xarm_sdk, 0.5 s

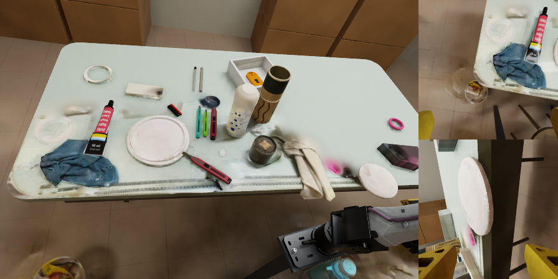R 7 -549 31, 87 -16 -46, -45 7 -89, 56. L 276 346 323, 50 2 -86, 1 -100 -1, 94. Camera -54 94 609, 54 -28 -79, -29 -95 13
right.set_servo_cartesian([7.4, -549.3, 30.6, -117.2, -0.7, -100.3])
right.set_gripper_position(504)
left.set_servo_cartesian([276.5, 345.6, 323.2, -179.3, -30.2, 0.4])
left.set_gripper_position(850)

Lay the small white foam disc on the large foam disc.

right.set_servo_cartesian([17.5, -553.1, 30.4, -115.0, 0.9, -101.5])
right.set_gripper_position(502)
left.set_servo_cartesian([276.5, 345.6, 323.4, -179.2, -30.2, 0.4])
